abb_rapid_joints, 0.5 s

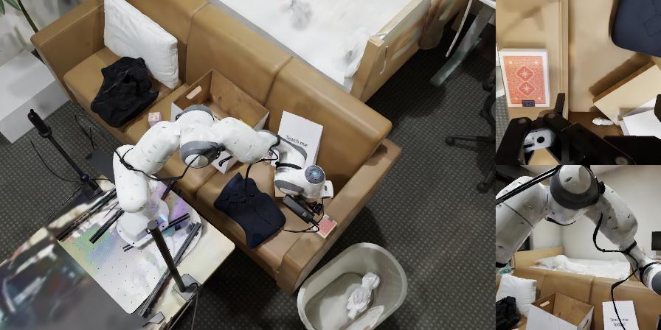R joints -35 38 -15 -106 22 142 -61, 433 -481 362, 6 2 -100, 2 100 2, 88. Camera -217 -725 1993, 35 30 -89, 65 -76 0
MoveAbsJ [-34.7,38.0,-14.6,-105.6,21.8,142.0,-61.3], vmax, fine, tool0;
g_MoveTo 87.9;

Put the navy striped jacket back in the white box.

MoveAbsJ [-20.9,22.1,-15.4,-140.2,22.0,160.3,-49.9], vmax, fine, tool0;
g_MoveTo 88.2;
